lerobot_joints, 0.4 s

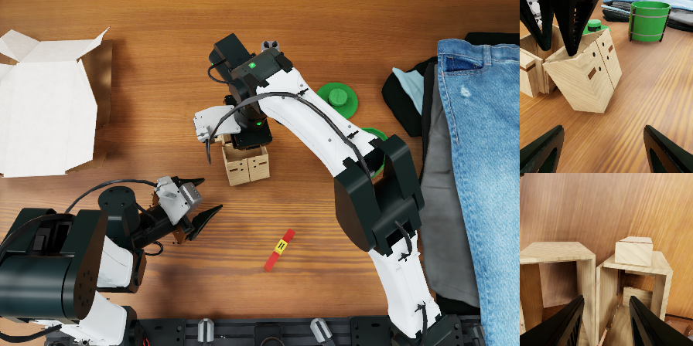R joints 36 133 115 -66 -9 -69, 373 49 71, 0 18 -98, 97 25 5, 37. L joints -3 101 5 66 50 23, 260 111 54, 54 -78 -31, -83 -56 -1, 62. Camera 29 35 866, 32 -3 -95, -1 -100 2
{"right_j1.pos": 36.4, "right_j2.pos": 132.9, "right_j3.pos": 115.0, "right_j4.pos": -65.8, "right_j5.pos": -9.3, "right_j6.pos": -69.0, "right_grip.pos": 40, "left_j1.pos": -2.8, "left_j2.pos": 100.9, "left_j3.pos": 5.3, "left_j4.pos": 65.9, "left_j5.pos": 49.7, "left_j6.pos": 23.5, "left_grip.pos": 68}

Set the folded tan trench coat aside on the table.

{"right_j1.pos": 36.1, "right_j2.pos": 134.4, "right_j3.pos": 112.8, "right_j4.pos": -64.0, "right_j5.pos": -9.3, "right_j6.pos": -68.1, "right_grip.pos": 40, "left_j1.pos": -2.7, "left_j2.pos": 100.4, "left_j3.pos": 4.8, "left_j4.pos": 66.5, "left_j5.pos": 49.9, "left_j6.pos": 22.9, "left_grip.pos": 68}
